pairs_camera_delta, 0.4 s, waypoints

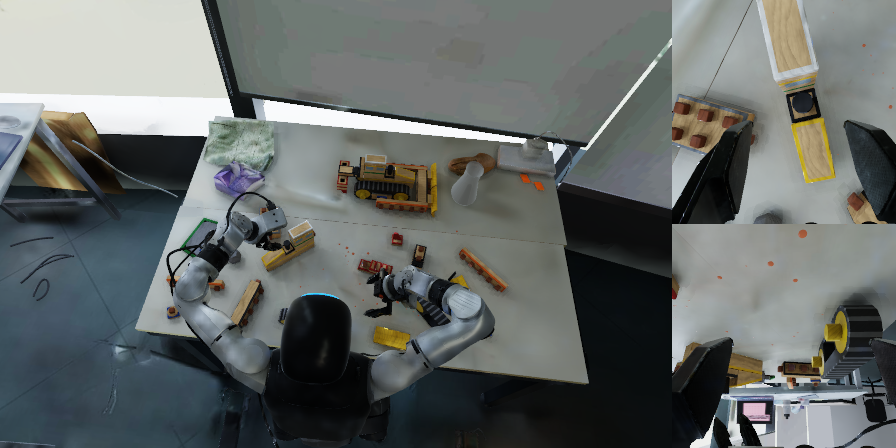R 83 195 1077, -55 37 75, -13 85 -52, 81. L -162 35 1117, 46 17 87, 34 87 -35, 55. Camera 1107, 0 -51 -86

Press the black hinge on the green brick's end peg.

R: position x=+0 y=+0 z=+0 rotation rx=+0.0 ry=+0.0 rz=+0.1 grip=+1 | L: position x=+2 y=+9 z=+23 rotation rx=-2.1 ry=+5.6 rz=-19.0 grip=-1
